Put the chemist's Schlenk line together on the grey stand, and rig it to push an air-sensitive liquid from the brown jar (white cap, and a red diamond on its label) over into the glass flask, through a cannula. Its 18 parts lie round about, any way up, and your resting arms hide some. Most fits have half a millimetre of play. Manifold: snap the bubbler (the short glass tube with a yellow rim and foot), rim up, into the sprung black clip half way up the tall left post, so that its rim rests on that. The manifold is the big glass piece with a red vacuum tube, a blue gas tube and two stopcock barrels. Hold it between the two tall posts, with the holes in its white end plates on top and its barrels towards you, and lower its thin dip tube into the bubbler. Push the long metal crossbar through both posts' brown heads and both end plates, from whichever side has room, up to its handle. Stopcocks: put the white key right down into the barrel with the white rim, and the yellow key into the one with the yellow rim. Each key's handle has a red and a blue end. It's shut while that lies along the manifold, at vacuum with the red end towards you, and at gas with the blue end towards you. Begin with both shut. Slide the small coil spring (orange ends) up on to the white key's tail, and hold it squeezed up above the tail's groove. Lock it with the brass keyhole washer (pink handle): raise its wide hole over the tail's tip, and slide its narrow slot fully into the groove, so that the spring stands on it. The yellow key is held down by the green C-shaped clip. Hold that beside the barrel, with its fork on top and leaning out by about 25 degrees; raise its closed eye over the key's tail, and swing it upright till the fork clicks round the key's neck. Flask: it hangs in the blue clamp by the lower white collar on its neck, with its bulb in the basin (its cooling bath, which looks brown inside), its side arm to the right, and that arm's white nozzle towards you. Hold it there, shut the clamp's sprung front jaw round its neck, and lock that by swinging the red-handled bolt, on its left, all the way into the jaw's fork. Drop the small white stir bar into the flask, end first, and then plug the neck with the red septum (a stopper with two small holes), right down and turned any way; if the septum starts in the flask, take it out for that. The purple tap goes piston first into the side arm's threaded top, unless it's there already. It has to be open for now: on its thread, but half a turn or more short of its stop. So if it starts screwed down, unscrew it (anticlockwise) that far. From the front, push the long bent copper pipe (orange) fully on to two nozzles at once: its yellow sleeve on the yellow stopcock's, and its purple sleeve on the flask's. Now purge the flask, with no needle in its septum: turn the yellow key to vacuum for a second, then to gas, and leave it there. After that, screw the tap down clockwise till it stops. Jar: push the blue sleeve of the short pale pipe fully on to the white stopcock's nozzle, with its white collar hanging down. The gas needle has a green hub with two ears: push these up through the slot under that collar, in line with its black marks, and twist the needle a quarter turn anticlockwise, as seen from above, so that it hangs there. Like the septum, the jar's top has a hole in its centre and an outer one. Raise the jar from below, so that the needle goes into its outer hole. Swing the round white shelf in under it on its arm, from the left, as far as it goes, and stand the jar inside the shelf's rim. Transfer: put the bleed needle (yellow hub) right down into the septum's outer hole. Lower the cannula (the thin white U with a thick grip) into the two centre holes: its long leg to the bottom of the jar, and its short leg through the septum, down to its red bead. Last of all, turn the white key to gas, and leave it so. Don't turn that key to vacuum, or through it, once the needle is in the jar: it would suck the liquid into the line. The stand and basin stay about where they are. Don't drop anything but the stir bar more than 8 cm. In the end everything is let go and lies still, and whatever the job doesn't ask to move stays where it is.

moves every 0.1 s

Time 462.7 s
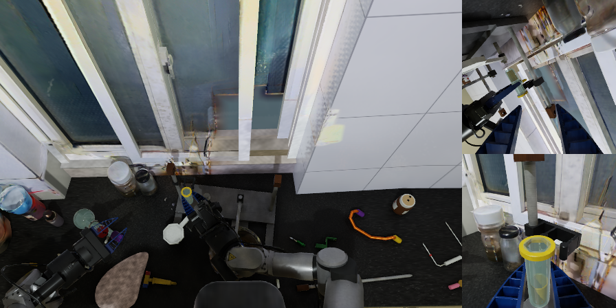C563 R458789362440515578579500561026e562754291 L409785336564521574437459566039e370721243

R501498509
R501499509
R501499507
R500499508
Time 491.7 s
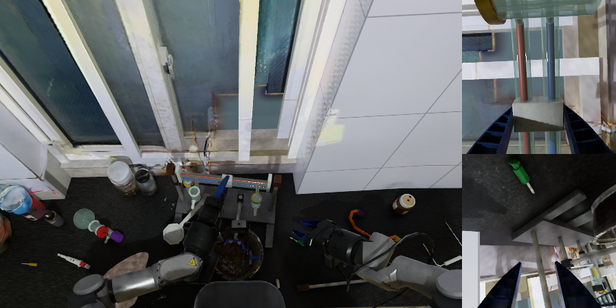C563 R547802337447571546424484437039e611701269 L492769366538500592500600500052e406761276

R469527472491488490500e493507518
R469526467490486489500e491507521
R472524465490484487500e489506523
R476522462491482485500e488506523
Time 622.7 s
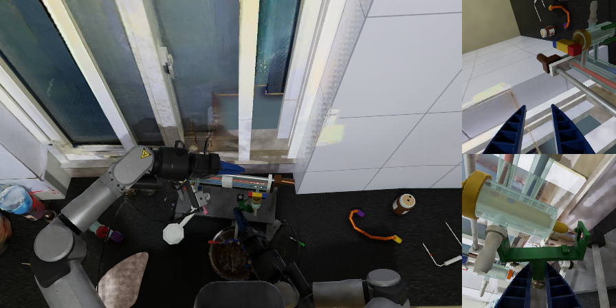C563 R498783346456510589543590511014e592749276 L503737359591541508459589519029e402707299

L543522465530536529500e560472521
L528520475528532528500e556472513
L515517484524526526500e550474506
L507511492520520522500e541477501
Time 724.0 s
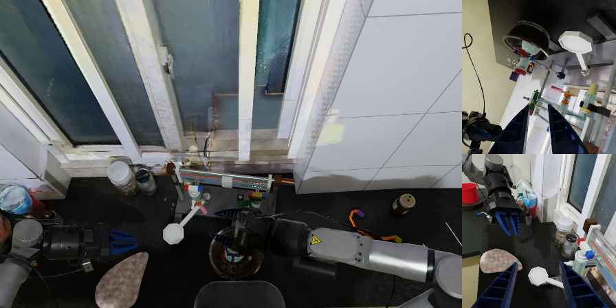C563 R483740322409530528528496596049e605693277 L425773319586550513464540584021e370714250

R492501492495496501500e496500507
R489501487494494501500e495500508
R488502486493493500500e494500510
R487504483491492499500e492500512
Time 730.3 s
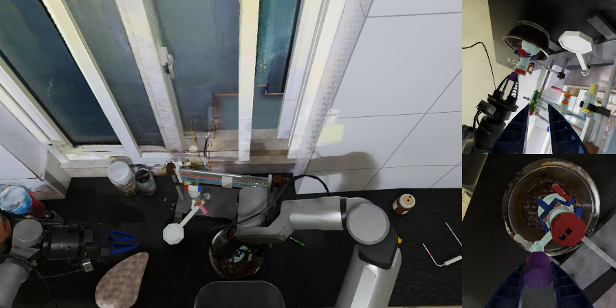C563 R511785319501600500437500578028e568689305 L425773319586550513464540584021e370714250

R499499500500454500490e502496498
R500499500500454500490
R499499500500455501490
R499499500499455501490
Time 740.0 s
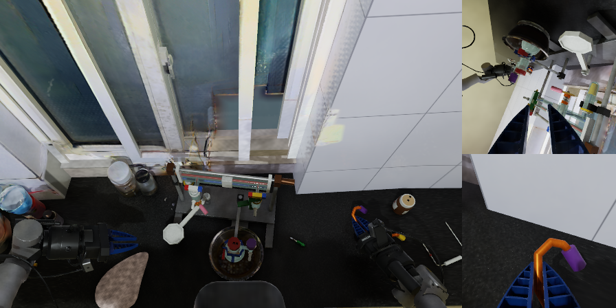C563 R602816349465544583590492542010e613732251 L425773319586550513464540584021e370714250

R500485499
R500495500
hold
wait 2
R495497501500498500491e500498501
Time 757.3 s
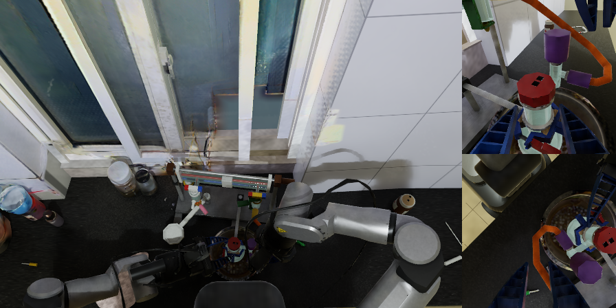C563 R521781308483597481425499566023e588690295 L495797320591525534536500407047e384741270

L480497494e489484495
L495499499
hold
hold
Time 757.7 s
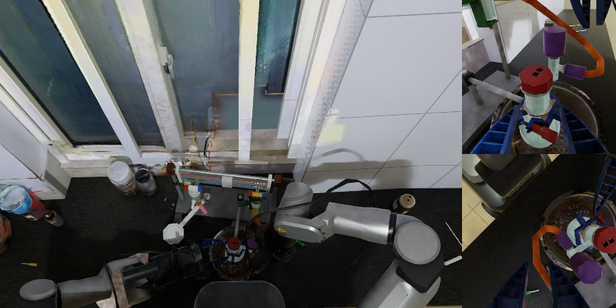C563 R521781308483597481425499566023e588690295 L490796318590526534535500407047e381737269

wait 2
R497499499500501501500e500499499
R486495496498502505500e501499499
R472490492496502511500e501499499
R460483493495503517500e501499499
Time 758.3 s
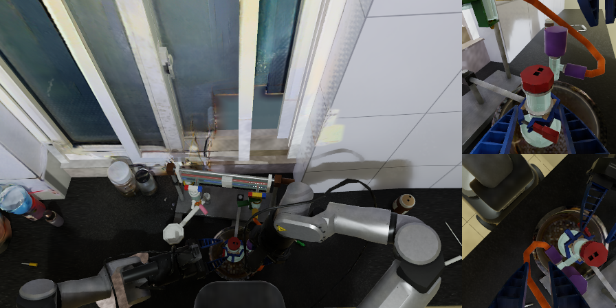C563 R512777306471593478427493568023e589689294 L490796318590526534536500407047e381737269

R452475496494506520500e502499498
R447467501495508523500e502499498
R444460507496510525500e502499498
R446454516496513526500e502498498
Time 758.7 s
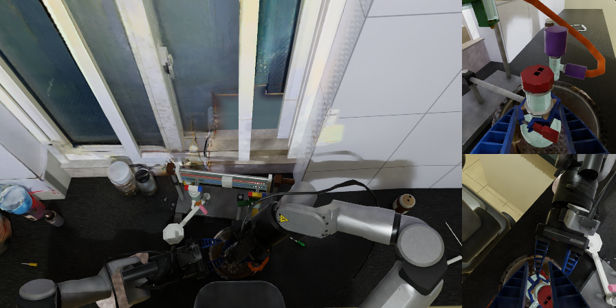C563 R492765305442578475439479577023e589689294 L490796318590526535536500407047e381737269

R451449524497514525500e501498498
R459449532498516523500e501499498
R467449538498517521500e501499498
R477454540498517518500e501499498
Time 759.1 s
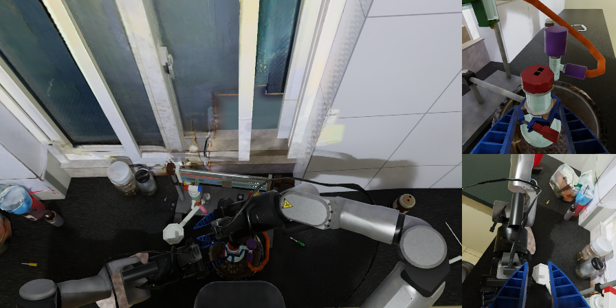C563 R473743317415551489469467589023e590688293 L490796318590526535536500407047e381737269

R485461539499516515500e502499498
R492469534500514512500e501499498
R496478526500510508500e501499499
R499488515499506504500e500500500
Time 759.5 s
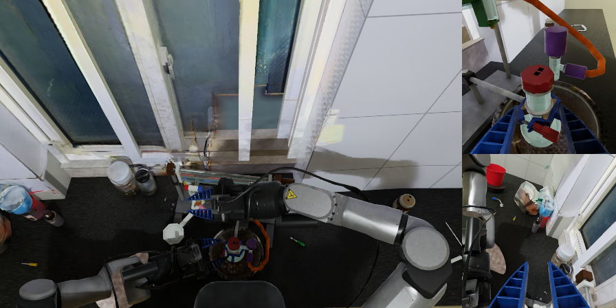C563 R468729331406535507494465593023e591688292 L490796318590526535536500407047e381737269

R499495505e500500500
hold
hold
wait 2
R499498501500500501500e500501500
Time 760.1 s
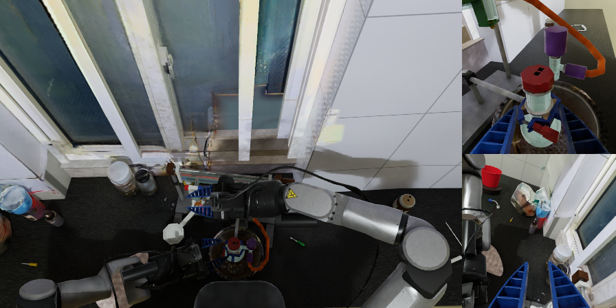C563 R468728333406533509496465594023e590688292 L490796318590526535536500407047e381737269

R496491508500503503500e499500501
R493481519501507505500e496498502
R491472526502509507500e494496504
R490465534502512509500e492495505
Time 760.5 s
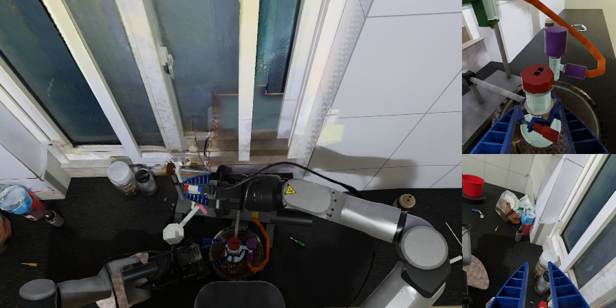C563 R466721340405526517507465593023e589687293 L490796318590526535536500407047e381737269

R492462540502515510500e490494505
R495461544501517509500e489493506
R500463547500519508500e488491506
R505466547499521507500e487491505
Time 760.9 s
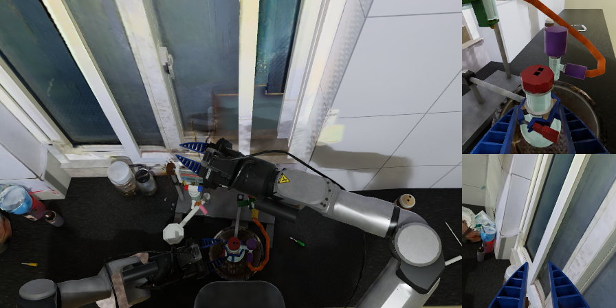C563 R464705359410514542536468588023e585684295 L490796318590526535536500407047e381737269

R510472545497521506500e487491505
R513479541495521503500e486491505
R517488536493521501500e485490505
R518495528492519499500e485489504
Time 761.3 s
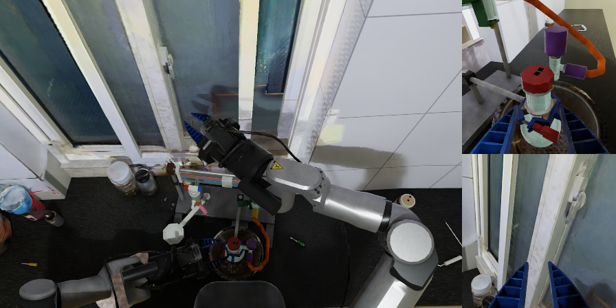C563 R470698377428515568564477573023e580681297 L490796318590526535536500407047e381737269

R519502522491518497500e486490503
R518507514490516495500e486491503
R515511506490513494500e487491502
R513512500490511494500e488491501
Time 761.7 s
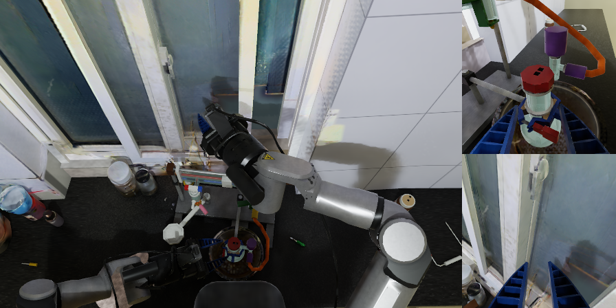C563 R479703384450533580580482557023e574676297 L490796318590526535536500407047e381737269

R511513496490509494500e489493501
R508511495492506495500e491494501
R505508495495504496500e494496500
R503504497497503498500e496497500
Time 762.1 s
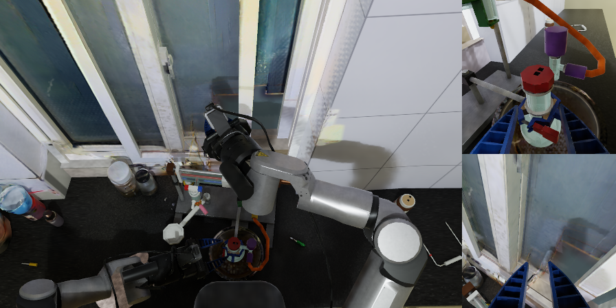C563 R483708382460545580584482552023e571674297 L490796318590526535536500407047e381737269

R500501498e498499500
hold
hold
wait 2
R503504501498501500500e499501501
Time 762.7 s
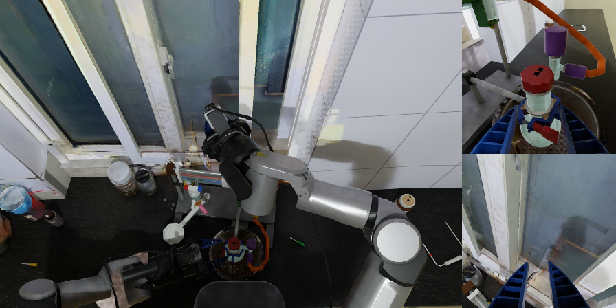C563 R483708382461545580584483551023e571674297 L490796318590526535536500407047e381737269

R514515504493507500500e497502502
R528529505485514500500e494503504
R537542501478519501500e492505506
R543550493474522501500e491506507
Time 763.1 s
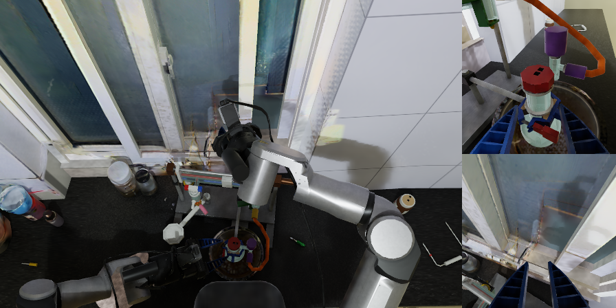C563 R496721382478565572594494535023e568675299 L490796318590526535536500407047e381737269

R543554480470524500500e490507508
R539552466467523500500e488508508
R530545455466521501500e489508508
R522535449467518501500e489508507
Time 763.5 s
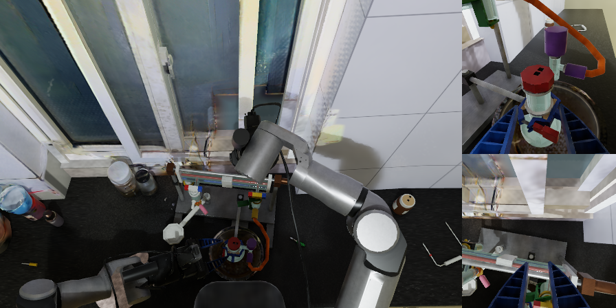C563 R511741366497593536600502504023e564678302 L490796318590526535536500407047e381737269

R513525449470514501500e489508507
R507515454475511501500e491507506
R503508465481508501500e493506504
R501504479488504501500e495504503
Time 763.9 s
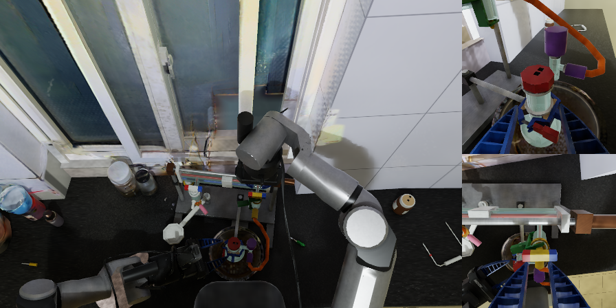C563 R514747349500600503599501490023e560680304 L490796318590526535536500407047e381737269

R500502493496502500500e497502501
hold
hold
hold
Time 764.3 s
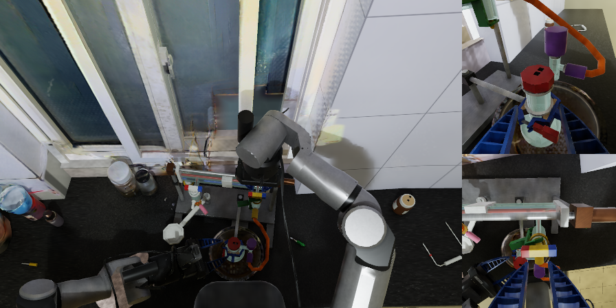C563 R514747348500600502599500488023e560681304 L490796318590526535536500407047e381737269

hold
R500501500499500500540
R501500500499500500540
R501500500500500500533
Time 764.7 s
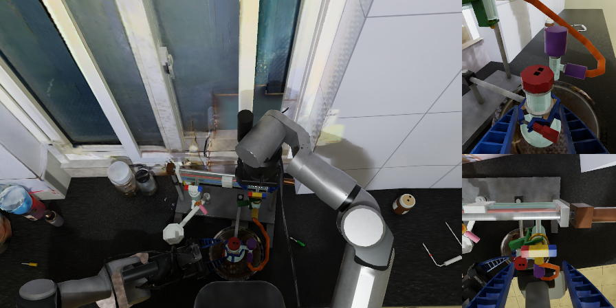C563 R514747348500600501599500489061e560681304 L490796318590526535536500407047e381737269

R500500500500500500514
R500500500500500500505
R501499501
R500500500
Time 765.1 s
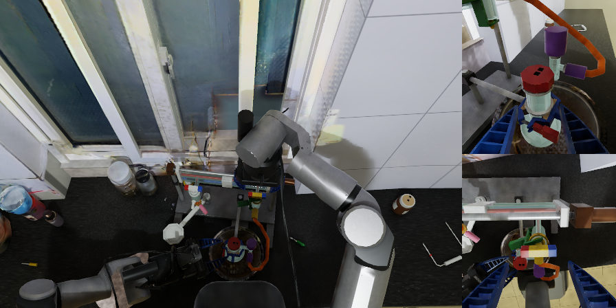C563 R514747348500600501599500489070e560681304 L490796318590526535536500407047e381737269

R500512501e502505501
R500534500e506514504
R501540498e507516505
R501523497e504509502
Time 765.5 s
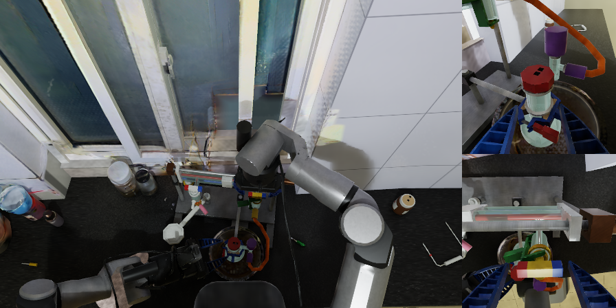C563 R514758348500600501599500489070e561685305 L490796318590526535536500407047e381737269

R501505499
hold
hold
hold
R500500500501500500460
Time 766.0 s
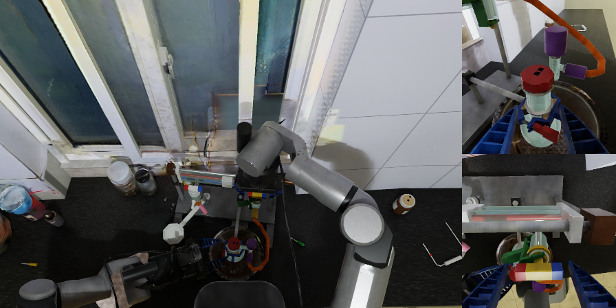C563 R514759348500600501599500489063e562685305 L490796318590526535536500407047e381737269

R500500500501500500460
R500499500500500500460
R500499501500500500460
R499500501500500500460
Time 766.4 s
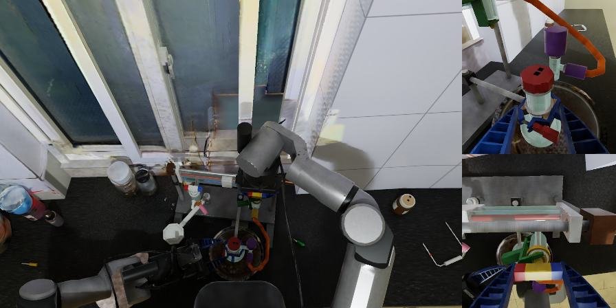C563 R514759348500600501599500489051e562685305 L490796318590526535536500407047e381737269

R499500500500500500460
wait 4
R500500500500482500490
R500500500500464500490
R500500500500460500490
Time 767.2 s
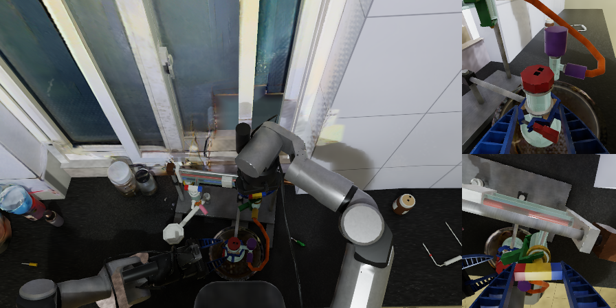C563 R514759348500600501597499524051e561686306 L490796318590526535536500407047e381737269

R499500500500461500490
R499500500500461499490
R499500500500460499490
R499500500499459500490
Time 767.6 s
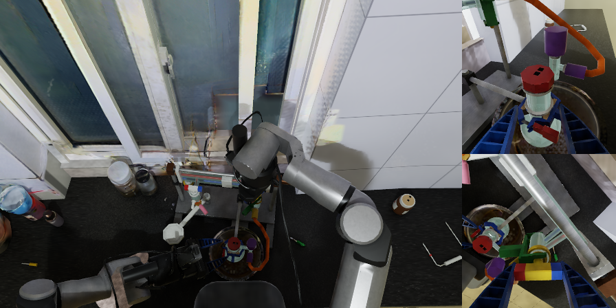C563 R515759348501600501565498576051e561687306 L490796318590526535536500407047e381737269

R499500500499460500490
R499500500500461500490e501497499
R499500499500460500490e502495498
R499500499500477500490
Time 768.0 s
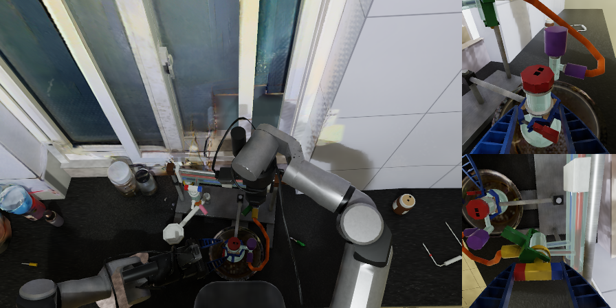C563 R515759348501600501515499599051e561687306 L490796318590526535536500407047e381737269

R499500500500495501490
hold
hold
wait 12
R499500499500520500490
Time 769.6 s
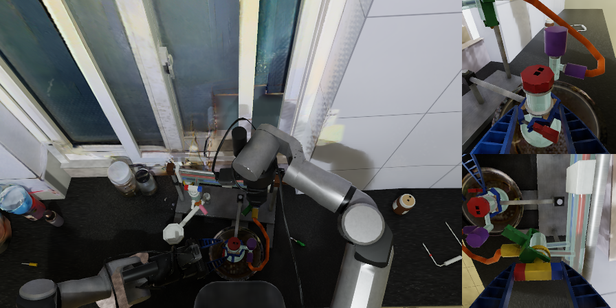C563 R515759348500600501513499599052e561687306 L490796318590526535536500407047e381737269

R499500499500540500490
R499500500500545500490
R499500500500545500490
R499500500500545501490
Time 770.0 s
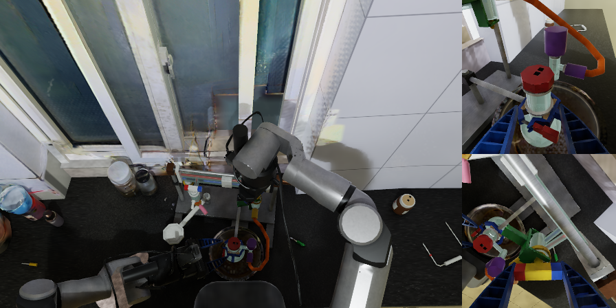C563 R514759347501600501571499571052e561686306 L490796318590526535536500407047e381737269

R500500500500545501490
R500500501500545500490
R500500501500545500490
R500500501500545500490
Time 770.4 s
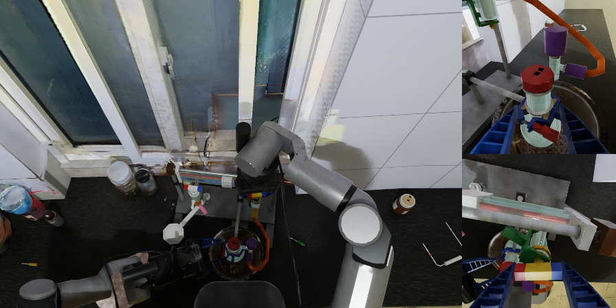C563 R514759347500600501600500509051e561684305 L490796318590526535536500407047e381737269

R501500501501545500490
R501500501501545500490
R501500500500545500490
R502500500500545500490
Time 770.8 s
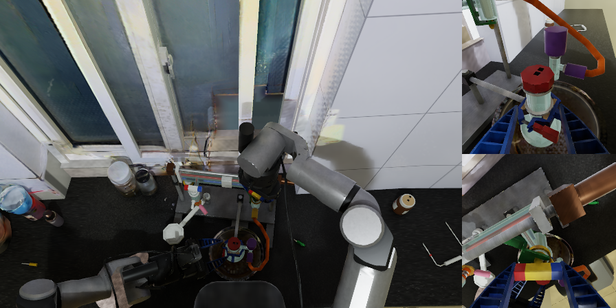C563 R514759348500600501577501436051e562682304 L490796318590526535536500407047e381737269

R502500500500545500490
R502500500500545500490e505501499
R502500500500545500490e505502499
R502500499500545500490
